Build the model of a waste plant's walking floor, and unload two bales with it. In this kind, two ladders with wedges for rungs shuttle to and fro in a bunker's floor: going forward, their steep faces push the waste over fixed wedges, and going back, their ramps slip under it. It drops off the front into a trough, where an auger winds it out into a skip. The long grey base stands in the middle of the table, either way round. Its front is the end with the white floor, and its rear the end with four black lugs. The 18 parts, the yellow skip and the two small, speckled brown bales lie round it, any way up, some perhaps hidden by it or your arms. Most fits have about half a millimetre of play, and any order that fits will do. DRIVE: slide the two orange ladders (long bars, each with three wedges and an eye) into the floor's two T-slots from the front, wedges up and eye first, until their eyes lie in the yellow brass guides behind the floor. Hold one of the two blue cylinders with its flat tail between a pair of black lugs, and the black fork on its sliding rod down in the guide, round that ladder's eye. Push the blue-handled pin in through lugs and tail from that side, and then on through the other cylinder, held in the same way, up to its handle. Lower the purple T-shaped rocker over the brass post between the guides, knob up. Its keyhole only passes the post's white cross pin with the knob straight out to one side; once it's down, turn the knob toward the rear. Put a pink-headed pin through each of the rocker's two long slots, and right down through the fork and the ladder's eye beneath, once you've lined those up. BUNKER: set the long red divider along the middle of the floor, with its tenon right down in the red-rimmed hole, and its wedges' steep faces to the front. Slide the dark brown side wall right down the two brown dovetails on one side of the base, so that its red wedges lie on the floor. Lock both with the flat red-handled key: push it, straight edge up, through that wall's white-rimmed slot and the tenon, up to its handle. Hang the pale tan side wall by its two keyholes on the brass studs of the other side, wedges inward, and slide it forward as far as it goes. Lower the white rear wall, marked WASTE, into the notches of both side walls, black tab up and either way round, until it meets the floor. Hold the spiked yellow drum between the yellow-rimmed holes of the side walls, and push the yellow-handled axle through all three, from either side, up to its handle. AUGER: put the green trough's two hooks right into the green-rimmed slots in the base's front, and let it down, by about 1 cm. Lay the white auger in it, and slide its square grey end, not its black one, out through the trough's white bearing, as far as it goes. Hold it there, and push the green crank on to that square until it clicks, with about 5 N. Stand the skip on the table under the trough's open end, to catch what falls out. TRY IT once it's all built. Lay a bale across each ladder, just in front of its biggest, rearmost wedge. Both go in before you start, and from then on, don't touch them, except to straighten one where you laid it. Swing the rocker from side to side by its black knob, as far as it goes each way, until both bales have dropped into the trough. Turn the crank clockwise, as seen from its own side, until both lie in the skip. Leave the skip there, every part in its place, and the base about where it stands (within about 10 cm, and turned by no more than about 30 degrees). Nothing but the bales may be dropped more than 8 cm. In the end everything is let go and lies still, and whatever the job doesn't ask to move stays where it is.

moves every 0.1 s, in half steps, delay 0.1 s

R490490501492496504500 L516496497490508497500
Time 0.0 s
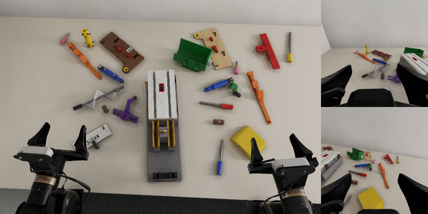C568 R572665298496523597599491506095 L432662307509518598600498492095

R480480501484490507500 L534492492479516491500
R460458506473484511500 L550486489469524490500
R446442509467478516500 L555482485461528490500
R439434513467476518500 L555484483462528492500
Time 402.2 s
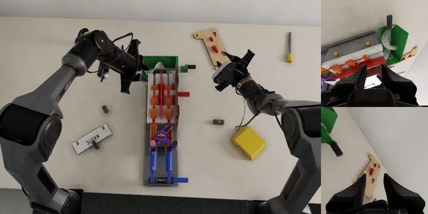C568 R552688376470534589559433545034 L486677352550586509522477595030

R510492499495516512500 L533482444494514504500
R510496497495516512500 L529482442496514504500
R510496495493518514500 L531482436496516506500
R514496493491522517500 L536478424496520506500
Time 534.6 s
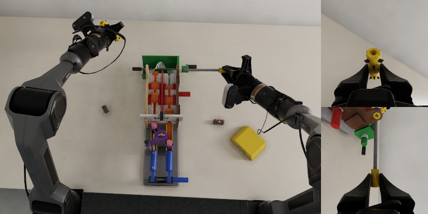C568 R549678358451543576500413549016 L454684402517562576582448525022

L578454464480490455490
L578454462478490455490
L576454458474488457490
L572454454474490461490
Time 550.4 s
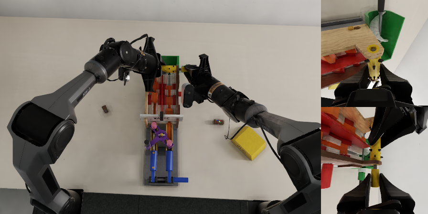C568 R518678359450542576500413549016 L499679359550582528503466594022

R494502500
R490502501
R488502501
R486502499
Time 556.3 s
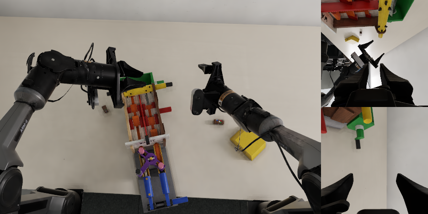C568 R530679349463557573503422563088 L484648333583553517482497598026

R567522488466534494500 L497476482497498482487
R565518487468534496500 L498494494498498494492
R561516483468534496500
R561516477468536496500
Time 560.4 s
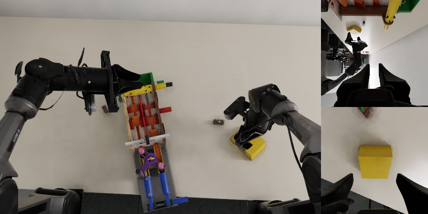C568 R571698305517597480576500565088 L484644329588545517481502598018

R508540492 L520536465508528536500
R506538494 L518540467510530540500
R506532498 L513538473512530539500
R508530496 L509540477512528539500
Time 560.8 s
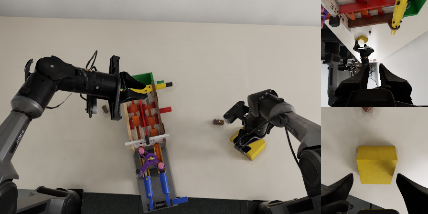C568 R572704303516597480576501565088 L486649323581559507496495600021

R508530496 L507540484514528541500
R508530496 L505538486514528541500
R506520500 L503536490518528539500
R506510502 L500534492518528539500
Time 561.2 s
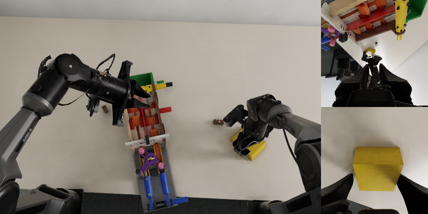C568 R572709302516597480577501564088 L488654319567574499515488598021

R504502502 L500532496520526539500
R504502500 L500530500522526539500
R504502500 L498528504524526537500
L498526508524528537500
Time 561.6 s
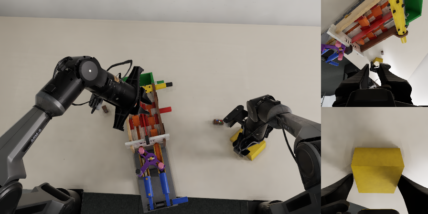C568 R572710302516597480577501564088 L488658317551586498533482593021

L501524510526528535500
L501524512526528535500
L503522514528528535500
L503520516528528535500
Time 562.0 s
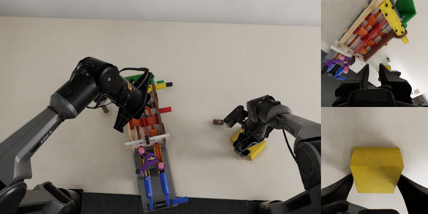C568 R573710302516597480576500565088 L487662316534594503552479583021

L505518518528528533500
L505516520528528533500
L509516522530530532500
L511514521530530530500
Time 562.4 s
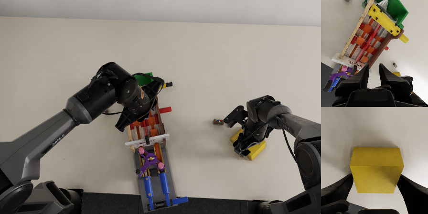C568 R573710302516597480576500565088 L488665317519598511569479570021

L513514521530530530500
L515512521530530530500
L519512521530532530500
L521512523532532530500
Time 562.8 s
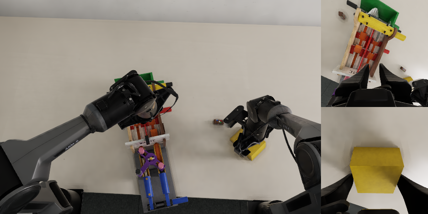C568 R573710302516597480576500565088 L489668318505597523583483554021

L523512523532534528500
L525514523530534528500
L527520523530534528500
L527526523528534529500
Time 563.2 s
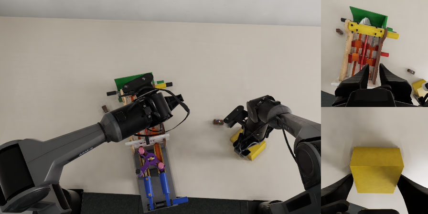C568 R573710302516597480576500565088 L491670320495593536593491536021

L523522517521526519500
L517522517515518511500
L513520517510510505500
L511520517508508506500
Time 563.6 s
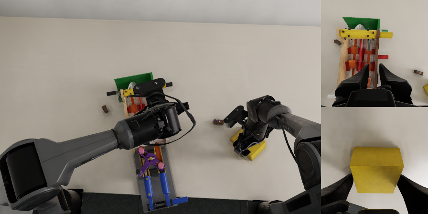C568 R573710302516597480576500565088 L493673322490589545597498524021

L511520515506508504500
L509522516506506504500
L509522516506506504500
L509520518506506504500
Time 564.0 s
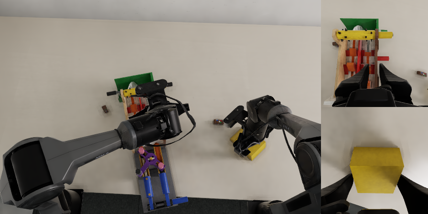C568 R573710302516597480576500565088 L493676323489588547598501522021

L509514514506506502500
L509508512504504500500
L509506510
L509504510
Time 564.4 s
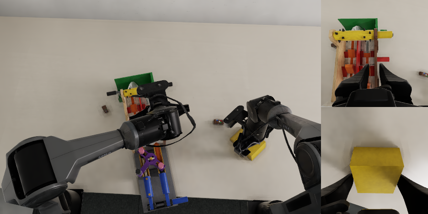C568 R573710302516597480576500565088 L494677324489587548598501520021

L508504508
L508504508
L506504508
L504502506
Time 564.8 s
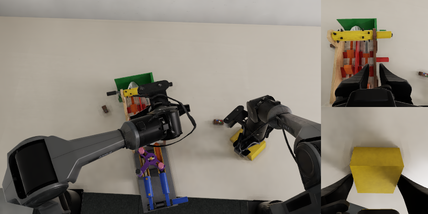C568 R573710302516597480576500565088 L494678324489587548598501520021

L502500504
hold
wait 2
L498514508
L497526516
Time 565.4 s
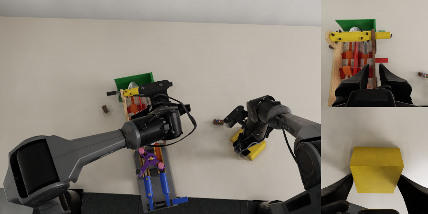C568 R573710302516597480576500565088 L495678325490587549598501519021

L495528518
L495528516
L495524512
L497522510
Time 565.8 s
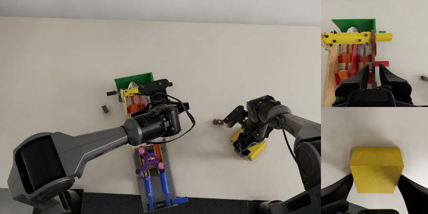C568 R573710302516597480576500565088 L494682328490587549598501519021

L496516506
L496514504
L496514506
L496518506
